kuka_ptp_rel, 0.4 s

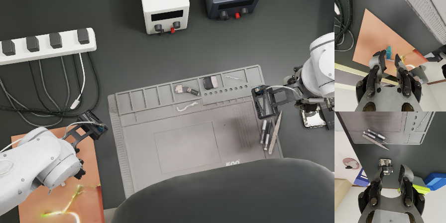R joints 5 -27 -26 -107 -36 -40 56, 342 -301 135, -1 0 -100, 100 6 -1, 44. L joints 34 -35 2 -108 34 8 -63, 276 243 53, 2 2 -100, -79 -61 -3, 22. Camera 190 26 1078, 17 -3 -99, -16 -99 0

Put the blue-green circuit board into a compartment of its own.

R: GRIP(44.7)
L: PTP_REL {A1 0.77, A2 2.81, A3 0.03, A4 -0.38, A5 -0.40, A6 -0.93, A7 1.93}
L: GRIP(22.4)
